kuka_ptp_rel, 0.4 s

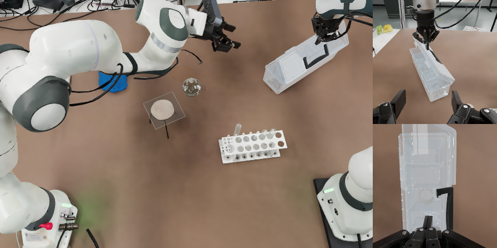R joints 6 9 -5 -121 1 131 58, 567 -517 187, 0 1 -100, -85 -52 0, 0. L joints -46 29 -7 -90 -77 155 97, 489 -162 324, 9 -86 -50, -99 -11 0, 70. Camera -214 28 1117, 44 -1 -90, -6 -100 -2

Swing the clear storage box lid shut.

R: PTP_REL {A1 0.68, A2 6.59, A3 0.62, A4 3.65, A5 0.57, A6 2.94, A7 0.93}
L: GRIP(69.8)
